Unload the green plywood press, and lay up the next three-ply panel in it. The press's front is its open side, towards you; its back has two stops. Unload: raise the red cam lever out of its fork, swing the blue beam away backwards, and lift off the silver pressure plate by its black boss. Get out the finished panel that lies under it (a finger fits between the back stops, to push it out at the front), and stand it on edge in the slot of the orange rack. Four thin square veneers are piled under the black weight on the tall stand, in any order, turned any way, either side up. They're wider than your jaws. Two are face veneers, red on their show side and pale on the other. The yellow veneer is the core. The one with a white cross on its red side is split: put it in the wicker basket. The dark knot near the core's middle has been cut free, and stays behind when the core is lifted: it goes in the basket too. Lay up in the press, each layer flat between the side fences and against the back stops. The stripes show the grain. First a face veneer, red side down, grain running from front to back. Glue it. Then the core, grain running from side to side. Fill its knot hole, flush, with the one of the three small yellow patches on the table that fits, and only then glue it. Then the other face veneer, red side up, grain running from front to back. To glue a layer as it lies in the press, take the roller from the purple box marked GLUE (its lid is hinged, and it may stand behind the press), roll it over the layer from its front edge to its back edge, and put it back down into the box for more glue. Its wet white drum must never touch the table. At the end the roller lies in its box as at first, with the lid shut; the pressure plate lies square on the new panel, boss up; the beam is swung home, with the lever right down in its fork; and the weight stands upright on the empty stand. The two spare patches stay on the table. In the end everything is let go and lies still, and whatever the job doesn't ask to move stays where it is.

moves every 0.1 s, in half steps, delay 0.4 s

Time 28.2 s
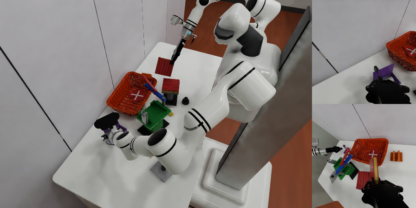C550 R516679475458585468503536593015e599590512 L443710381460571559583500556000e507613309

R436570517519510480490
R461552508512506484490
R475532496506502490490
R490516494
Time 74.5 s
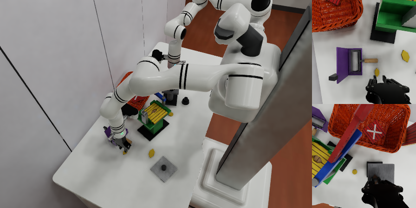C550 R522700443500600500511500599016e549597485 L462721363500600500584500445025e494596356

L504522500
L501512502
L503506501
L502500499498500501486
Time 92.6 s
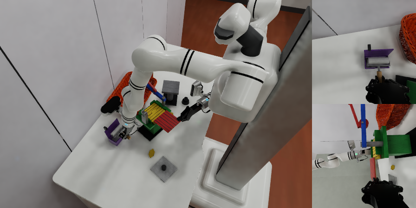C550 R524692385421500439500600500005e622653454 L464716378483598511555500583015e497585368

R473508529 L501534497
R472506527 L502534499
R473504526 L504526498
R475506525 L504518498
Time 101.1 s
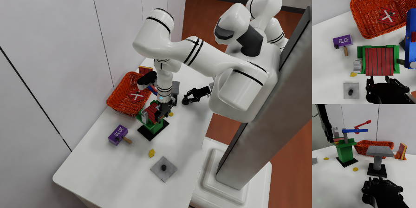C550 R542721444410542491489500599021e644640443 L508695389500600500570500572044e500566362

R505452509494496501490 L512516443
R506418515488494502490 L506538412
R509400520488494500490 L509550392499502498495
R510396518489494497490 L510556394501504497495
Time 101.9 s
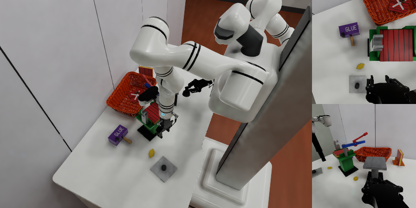C550 R541700448410540484487509599021e653630455 L510704368500600501570500572041e497572351

R441496492513502502490 L504532434
R455490488509500504490 L506520458
R480498493 L505510484
R492496493 L503504494
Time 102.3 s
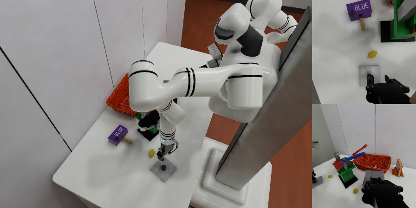C550 R531689449411544488489504599021e654626464 L510715347500600501570500571040e493583332

R497498495
R499498494
R499498494
R499498494
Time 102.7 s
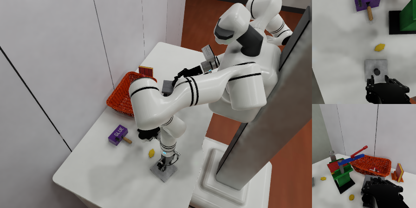C550 R525688449410542491489499599021e650631465 L511718341500600500569500572040e495586325

R498498496
hold
hold
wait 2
R492502502 L492516507500498500500
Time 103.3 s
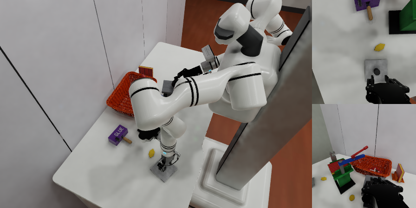C550 R525687448410542490489500599021e649632466 L511718341500600500569500572040e494588325

R481506503 L482530512500496500500
R471510505 L491534509
R463510504 L502530504
R474512503 L506526499
R490516499 L503522501
R497514499 L503512501
R498510501 L503504501
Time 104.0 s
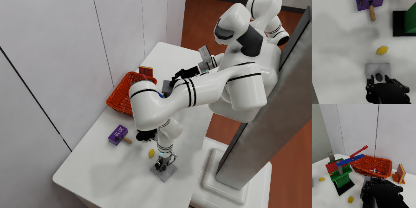C550 R520689449410543490489499599021e646635468 L509724342500600500568500573040e494591327

R498504501 L500500500500500500470
L500500500500500500470
L500500500498500501480
L500500500498500501489
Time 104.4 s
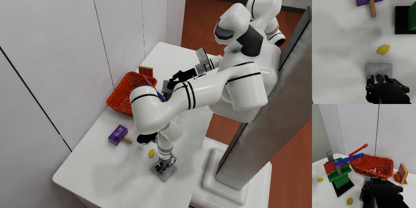C550 R519692449410542490488500599021e644637468 L509727342500600500568500573040e494594327

R501502502 L500500500500500500489
L500500500500500500489
R501502502500502500519
R501502502500500500519
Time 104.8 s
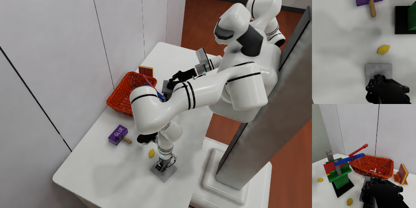C550 R519692448410542490488500599021e644637467 L509726342500600500568500573022e494594327

R501502502500500500515
hold
hold
hold
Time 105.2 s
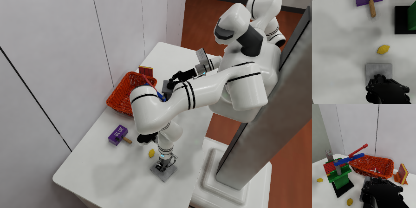C550 R519692448410542490489500599037e644637467 L509727343500600500568500573022e494594327

hold
R508496502 L500494500
R517490502 L500488500
R535484506 L501456522
R547482511 L501428543
R567478529 L498412567
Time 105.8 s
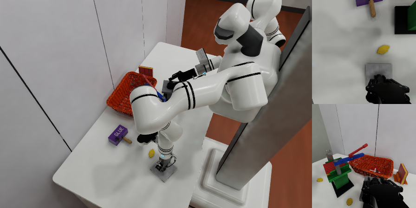C550 R519692449410542490489500599039e645636467 L509726342500600500568500573022e494593328

R578474546 L497408577
R579478548 L500410587
R572480540 L502412590501504502490
R549486526 L505416596
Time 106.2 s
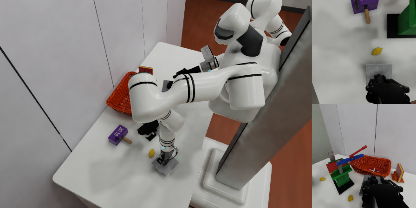C550 R527687452409541490489499599039e652629465 L511714349501600499568500573022e494582334

R531492515 L505420600
R515496506 L501436605
R505500502 L497448607
L477472583
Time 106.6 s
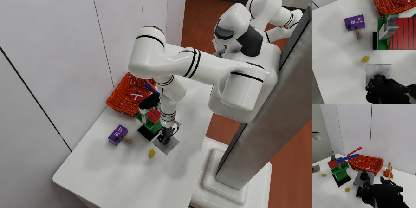C550 R541682461410542490489499599039e660617463 L512694369501600499570501572022e499564352

L455492564
L446504548
L452506549
L467506535
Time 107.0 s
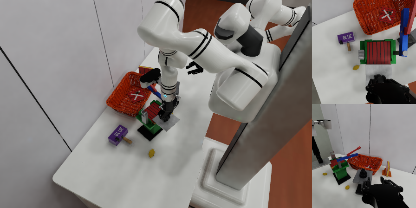C550 R542682461410542490489499599039e661614462 L508685389499600500570500571022e503558360

L480504522
L493502508
L497500506
hold
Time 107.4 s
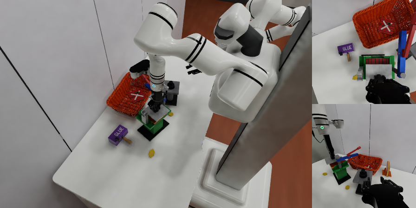C550 R542682461410542490489499599039e661614463 L499686397499600500569501572022e501563361

hold
hold
hold
hold
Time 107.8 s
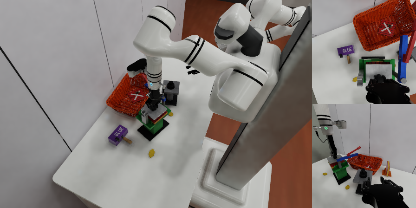C550 R542682461410542490489500599039e661614463 L498686398500600499569501572022e501565362

L502510504
L502518504503498501490
L502520499
L500518496
L500516500
L499514498
L499508498
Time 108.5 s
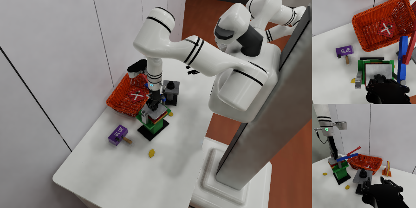C550 R542682461410542490489500599039e661614463 L499689399500600501568500573022e500566363

hold
L497500499500500500515
L497500499500500500515
L499500498500500500511
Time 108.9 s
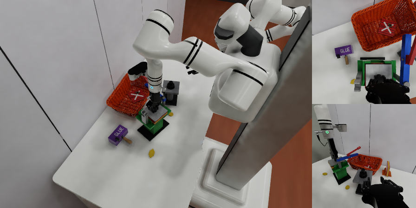C550 R542682461410542490489500599039e661614463 L499691399500600501569500573022e500567363

hold
hold
hold
hold
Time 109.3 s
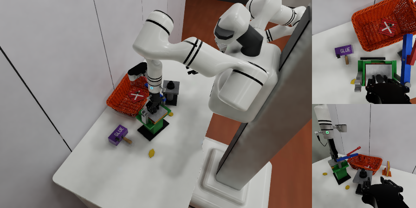C550 R542682461410542490489500599039e661614463 L499691399500600501569500573034e500568363

L500488500
L500478500
L494452517502500504500
L490432531506500506500
L480420559510502510465
L474418574512502514465
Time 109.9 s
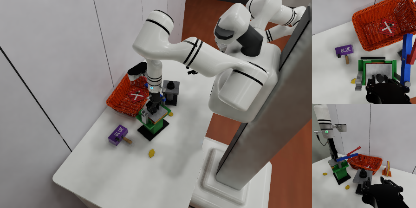C550 R542682461410542490489500599039e661614463 L498689398500600500568500573034e501566363

L478428597516502516478
L482440604515500515500
L487460612515502515500
L488474614513502516500
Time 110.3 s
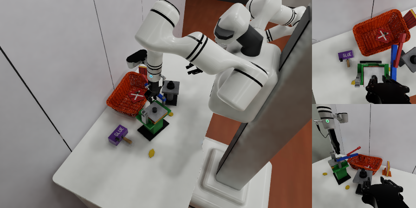C550 R542682461410542490489500599039e661614463 L495675409493600506569500572003e504560363

L485496602512504514500
L480512589512502514500
L484520554508502510500
L492516534503504505500
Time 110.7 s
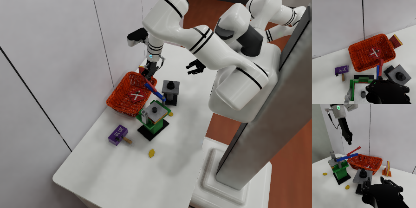C550 R542682461410542490489500599039e661614463 L490665431482597517569500573000e508558370

L494508515
L499504503
hold
hold
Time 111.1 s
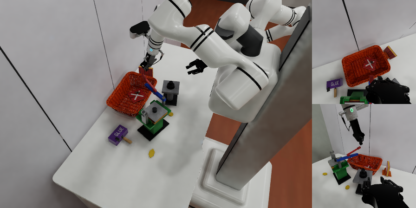C550 R542682461410542490489500599039e661614463 L487667445476594524570500572000e511562378

hold
L502520499
L500540500
L500538496
L495522496
L487508493
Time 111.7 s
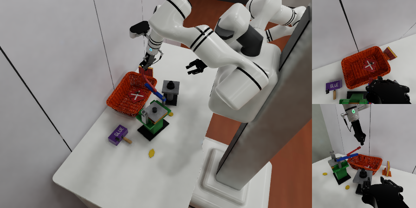C550 R542682461410542490489500599039e661614463 L486669445475594524570500572000e511564379

L484504488
L470500475
L462500464499498498500
L450500443494498494500
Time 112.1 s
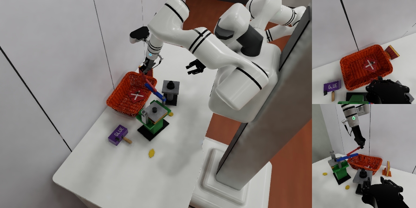C550 R542682461410542490489500599039e661614463 L485674444476594523570500572000e509566379

L448500431490498490500
L453502414489494488500
L462502407491494487500
L477502401489496488500
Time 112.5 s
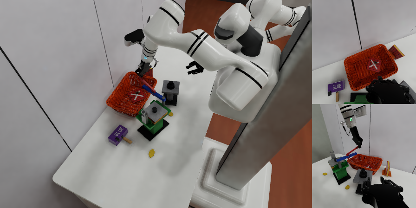C550 R542682461410542490489500599039e661614463 L479674437478595522571500570000e505567374

L485502399489496488500
L505500401489498488500
L513500399489498488500
L527500408491498487500
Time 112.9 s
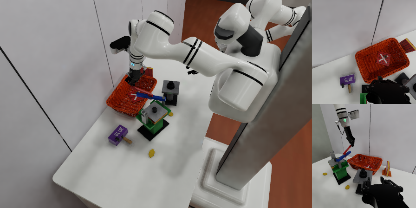C550 R542682461410542490489500599039e661614463 L471675419485598514570501572000e500568363

L532500414491498487500
L536498432492500490500
L534498449493498492500
L522498470495498496500
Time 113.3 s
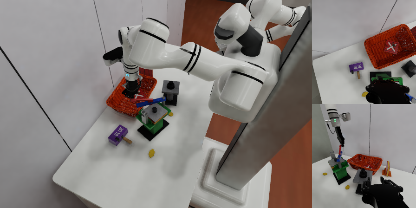C550 R542682461410542490489500599039e661614463 L474675399494600506570500572000e497567352

L513500479
L507486492
L499470498
L511476494
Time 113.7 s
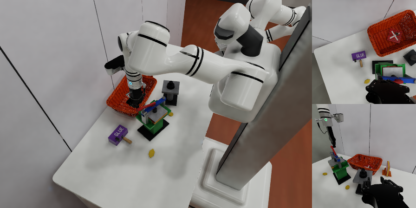C550 R542682461410542490489500599039e661614463 L480675388500600501570500572000e498564345

L522488486
L513504486
L497514490
L497522490
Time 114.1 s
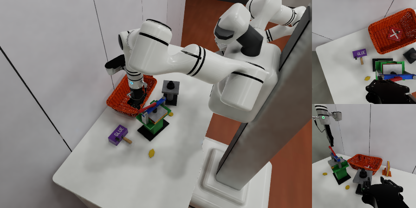C550 R542682461410542490489500599039e661614463 L482672386500600500569500572000e498562343

L500524488
L500524491
L499522494
L500518496
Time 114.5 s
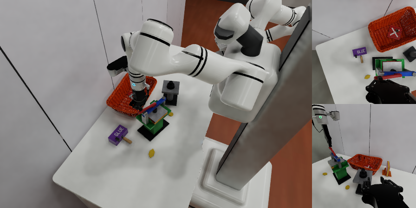C550 R542682461410542490489500599039e661614463 L483674384500600501569500572000e499562341

L501514497
L499508498
hold
L500490500
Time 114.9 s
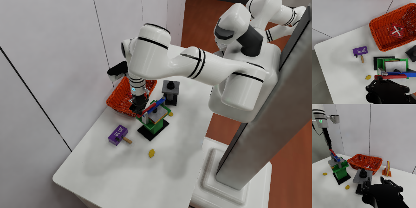C550 R542682461410542490489500599039e661614463 L483678383500600501569500572000e498564341

L502478499
L502456478
L503440460
L501438436500498500539
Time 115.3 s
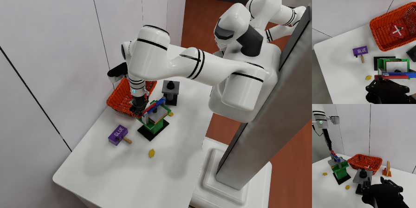C550 R542682461410542490489500599039e661614463 L483678382500600500569500572000e498563340

L502444426500498500539
L501462440500498500531
L500476463501498502512
L501490486
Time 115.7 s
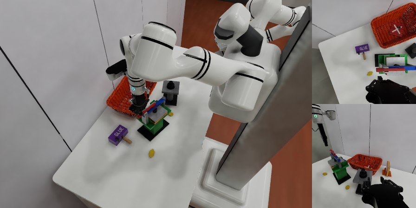C550 R542682461410542490489500599039e661614463 L484668375500600500570500571008e501558333

L500496496
hold
hold
hold
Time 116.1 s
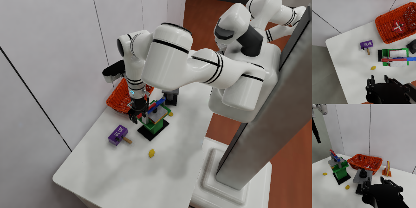C550 R542682461410542490489500599039e661614463 L484663365500600500570500572039e506554324

hold
hold
hold
hold
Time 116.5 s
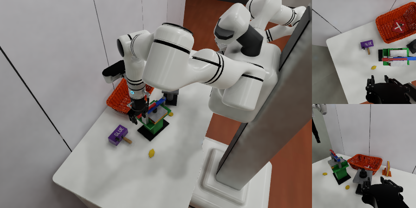C550 R542682461410542490489500599039e661614463 L484663365500600500570500572039e506554324

hold
hold
hold
hold
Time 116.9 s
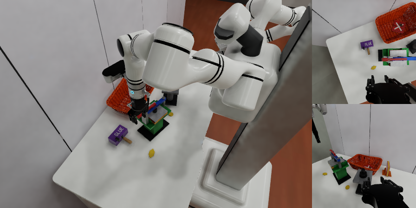C550 R542682461410542490489500599039e661614463 L484663365500600500570500572039e506554324

hold
hold
hold
hold
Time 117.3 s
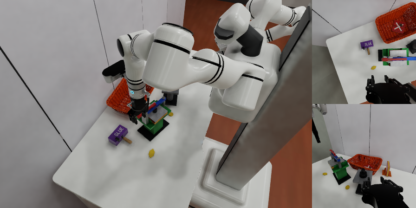C550 R542682461410542490489500599039e661614463 L484663365500600500570500572039e506554324

done
